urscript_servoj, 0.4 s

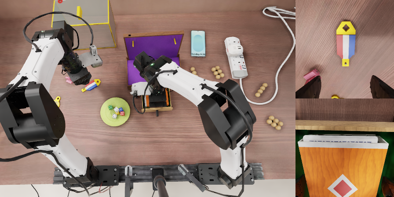R joints 39 123 88 -56 -1 -56, 308 -1 37, -2 0 -100, 100 5 -2, 80. L joints 5 115 90 -66 0 64, 375 294 99, -1 0 -100, -84 -54 1, 54. Camera 63 33 785, 30 0 -95, -1 -100 -1
servoj([0.6834, 2.1435, 1.5421, -0.9758, -0.0138, -0.9724]) # right
rq_move(45) # right
servoj([0.0873, 1.9985, 1.5752, -1.1561, 0.0024, 1.1206]) # left
rq_move(112) # left

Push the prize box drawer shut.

servoj([0.7136, 1.9918, 1.5257, -1.0551, -0.0106, -0.9135]) # right
rq_move(91) # right
rq_move(108) # left
